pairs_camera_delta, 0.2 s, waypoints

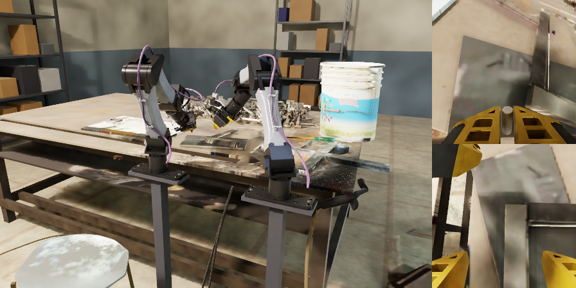R 16 -81 1433, -57 69 45, 43 -22 87, 62. L -109 -72 1451, 32 33 89, 93 -27 -24, 7. Camera 454, 0 -95 -30

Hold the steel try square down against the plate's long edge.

R: position x=+2 y=+16 z=+18 rotation rx=+1.1 ry=+1.4 rz=-1.1 grip=+1 | L: position x=+0 y=-16 z=+3 rotation rx=+3.1 ry=-0.1 rz=-1.2 grip=-7
